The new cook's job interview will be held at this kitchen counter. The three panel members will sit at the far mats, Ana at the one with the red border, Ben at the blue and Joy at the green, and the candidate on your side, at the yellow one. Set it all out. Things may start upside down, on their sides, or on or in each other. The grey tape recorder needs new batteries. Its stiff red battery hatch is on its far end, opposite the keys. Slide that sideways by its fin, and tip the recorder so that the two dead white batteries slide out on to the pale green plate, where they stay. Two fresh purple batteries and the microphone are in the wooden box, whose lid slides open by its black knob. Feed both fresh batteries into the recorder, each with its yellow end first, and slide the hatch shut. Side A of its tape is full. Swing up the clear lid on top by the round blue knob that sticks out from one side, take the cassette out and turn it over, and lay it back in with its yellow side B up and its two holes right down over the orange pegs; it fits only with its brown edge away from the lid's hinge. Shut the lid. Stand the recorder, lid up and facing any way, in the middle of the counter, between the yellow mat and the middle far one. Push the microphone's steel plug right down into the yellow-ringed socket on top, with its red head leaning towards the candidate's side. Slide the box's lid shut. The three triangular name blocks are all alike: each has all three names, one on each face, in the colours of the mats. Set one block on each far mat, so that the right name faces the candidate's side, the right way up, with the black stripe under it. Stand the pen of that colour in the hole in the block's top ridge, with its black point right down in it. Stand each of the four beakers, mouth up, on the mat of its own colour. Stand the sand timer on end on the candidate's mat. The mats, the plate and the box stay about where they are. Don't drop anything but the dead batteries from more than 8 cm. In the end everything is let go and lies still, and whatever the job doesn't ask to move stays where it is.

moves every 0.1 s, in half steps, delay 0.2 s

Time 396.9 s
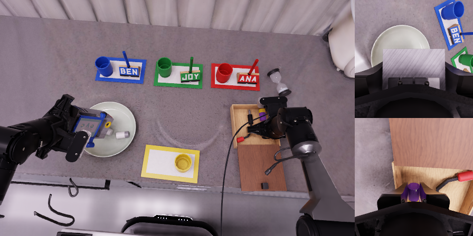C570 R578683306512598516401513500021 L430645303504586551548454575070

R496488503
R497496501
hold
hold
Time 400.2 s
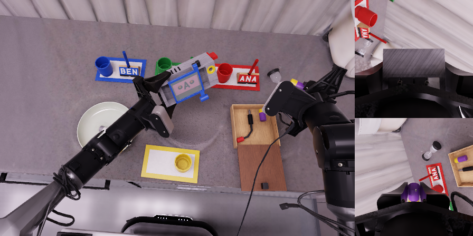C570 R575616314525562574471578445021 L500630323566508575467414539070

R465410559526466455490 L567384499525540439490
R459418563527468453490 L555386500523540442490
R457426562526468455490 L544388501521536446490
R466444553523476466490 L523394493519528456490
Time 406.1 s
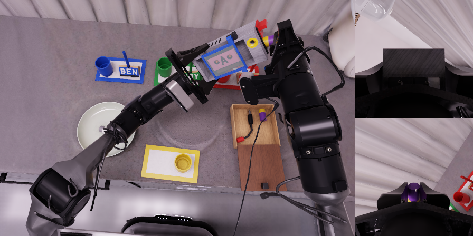C570 R554595330510530595542585469021 L524614332581460543443432545070

R500506500
R503504499
R503504499
R503504499
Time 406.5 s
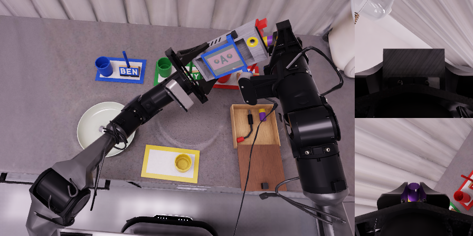C570 R553595330510530595541586469021 L524614332581460543442432545070

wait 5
R497502501497498496490
R497502501497496492490
R496500500496496489490
R495500502496496489490
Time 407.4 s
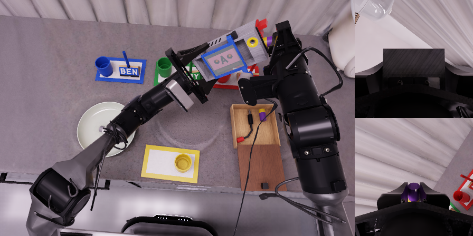C570 R553596330510530595542585469021 L524614332581460543443431545070

R495500502495496491490
R495500502495496491490
R494502504495496491490
R491502505495498491490
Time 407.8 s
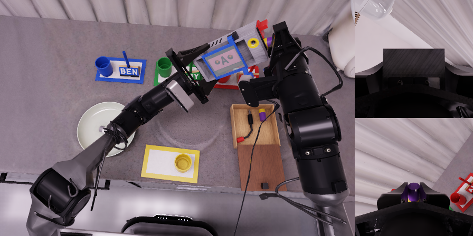C570 R553596330510531595548582469021 L524614331581460542443432545070

R490504506494496490490
R490504506494496490490
R490504506494496488490
R488506506494496488490
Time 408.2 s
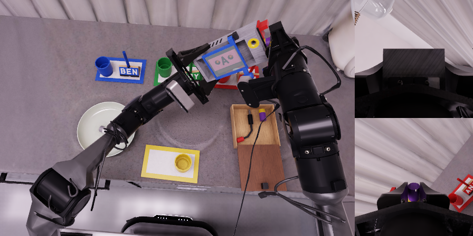C570 R552596330510532594552579468021 L525614331581460542443432545070

R486506507495496491490
R488504507497496492490
R490502506498498495490
R495500506
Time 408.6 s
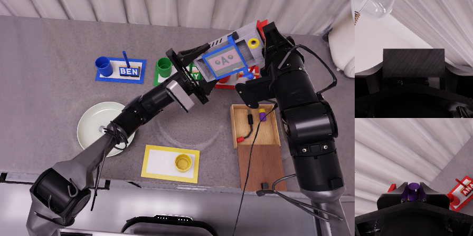C570 R551596330509534594557576467021 L525614331581460542443432545070

R497500505
R498498504
R498498504498500499514
R498498504498500499513
R498500504498500499511
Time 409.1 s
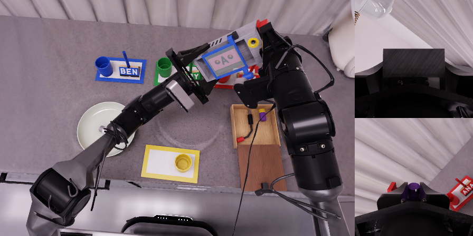C570 R550597330509534594558575467022 L524614331581460542442432545070

hold
hold
hold
R502498490
